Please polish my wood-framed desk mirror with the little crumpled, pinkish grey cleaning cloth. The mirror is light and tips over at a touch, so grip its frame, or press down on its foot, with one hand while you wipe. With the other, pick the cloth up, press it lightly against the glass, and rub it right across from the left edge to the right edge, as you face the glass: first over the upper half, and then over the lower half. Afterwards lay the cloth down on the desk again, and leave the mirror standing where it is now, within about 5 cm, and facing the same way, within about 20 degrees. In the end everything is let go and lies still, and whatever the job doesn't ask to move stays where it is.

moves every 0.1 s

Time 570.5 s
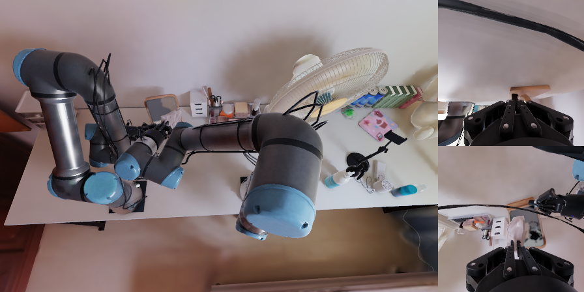C565 R447683366516554583402500519009 L430731376583552523474499597000

L500504500
L500504500
L500504500
L500504500
L500504500
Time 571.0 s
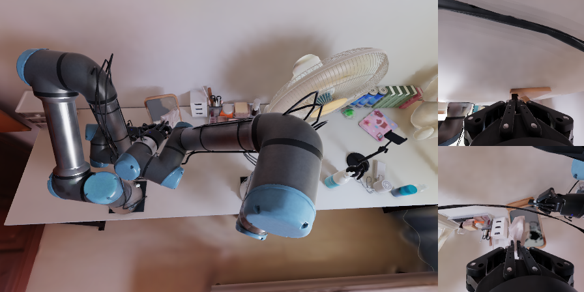C565 R447683366516554583402500519009 L430732376583552523474499597000

L500504500
L500504500
L500500500
hold
L500499500
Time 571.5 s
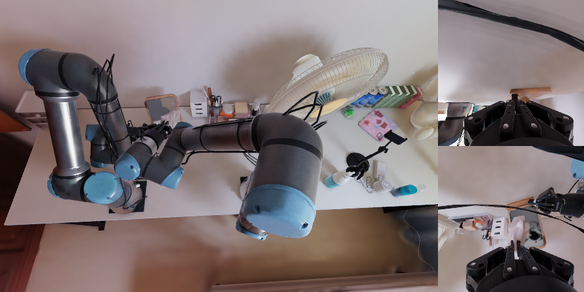C565 R447683366516554583402500519009 L430732376583551523474499597000

L500498500
L500497500
L500497499
L500498499
hold
